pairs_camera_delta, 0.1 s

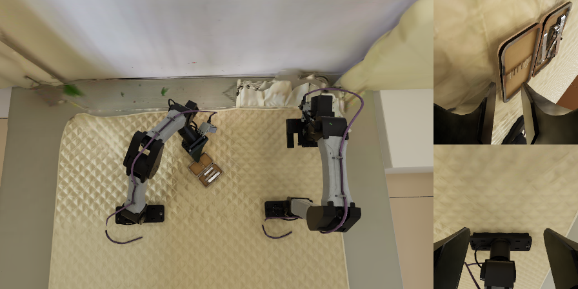R 312 -2 944, -1 4 100, 100 -3 1, 86. L -88 57 1099, 47 66 59, 47 38 -80, 29. Camera 1111, 0 -19 -98

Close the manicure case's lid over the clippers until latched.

R: grip=+1 | L: position x=+8 y=+4 z=-2 rotation rx=+1.1 ry=-0.7 rz=+0.0 grip=+1
